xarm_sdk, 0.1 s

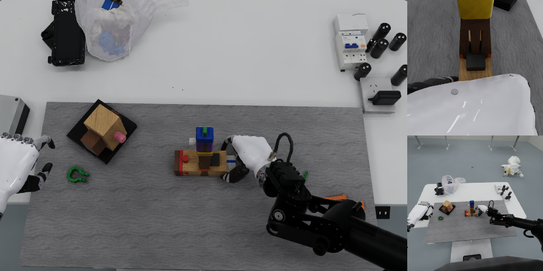R 437 -36 60, 1 76 -65, 100 -1 0, 58, tips -57 103 188, -61 181 203, -63 120 151, -83 124 141, -103 129 132. L 400 313 198, 40 -49 -77, 82 -17 54, 29, tips 36 113 188, 39 179 198, 43 127 147, 64 131 139, 85 135 132. Camera 150 3 977, 36 1 -93, 2 -100 0
right.set_servo_cartesian([437.5, -35.7, 60.1, -179.7, -49.7, 89.1])
right.set_gripper_position(540)
right.move_thumb(-57.0, 103.5, 188.1)
right.move_index(-60.8, 181.3, 203.2)
right.move_middle(-63.2, 119.8, 150.7)
right.move_ring(-83.2, 124.3, 140.7)
right.move_little(-103.4, 129.4, 131.8)
left.set_servo_cartesian([400.0, 312.9, 197.7, 145.0, 19.7, 65.0])
left.set_gripper_position(274)
left.move_thumb(36.3, 112.7, 187.7)
left.move_index(38.6, 178.7, 198.4)
left.move_middle(43.0, 126.7, 146.7)
left.move_ring(64.4, 131.4, 139.5)
left.move_little(85.5, 135.1, 132.4)

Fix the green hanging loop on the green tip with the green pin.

right.set_servo_cartesian([435.9, -41.2, 71.3, -179.5, -49.7, 89.2])
right.set_gripper_position(594)
right.move_thumb(-56.9, 104.1, 187.9)
right.move_index(-60.8, 181.3, 203.3)
right.move_middle(-63.1, 119.8, 150.6)
left.set_servo_cartesian([400.0, 313.0, 197.6, 144.9, 19.7, 65.0])
left.set_gripper_position(318)
left.move_thumb(36.3, 113.4, 187.7)
left.move_index(38.6, 178.5, 198.4)
left.move_middle(43.0, 126.7, 146.6)
